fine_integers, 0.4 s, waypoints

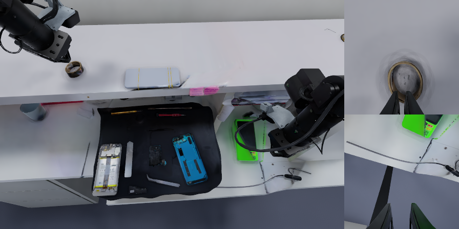R 238 -314 101, 0 0 -100, 33 -95 0, 19. L 469 248 244, 42 -5 -91, -40 -91 -13, 8. Camera 55 -1 570, 56 -6 -83, -6 -100 3
23788,-31445,10079,-30966,-5196,70,1906,46942,24763,24373,-29548,6632,-6685,821

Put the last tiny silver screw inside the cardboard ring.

23735,-31390,10033,-30919,-5162,46,1797,44282,26893,24366,-29538,6622,-6644,4201
